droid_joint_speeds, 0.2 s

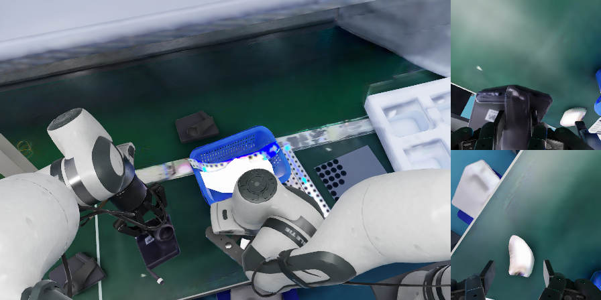R joints -89 -16 146 -144 22 156 -86, 268 11 64, 0 0 -100, 83 56 0, 64. L joints -38 -1 26 -145 -21 122 -29, 336 221 150, -38 -24 -89, 53 -85 0, 37. Camera 37 141 1045, 44 -13 -89, -29 -96 0

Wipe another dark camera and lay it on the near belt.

[-0.05, -0.08, 0.08, 0.03, 0.10, 0.05, -0.07, 0.29, 0.00, 0.00, 0.00, 0.00, 0.00, 0.00, 0.00, 1.00]
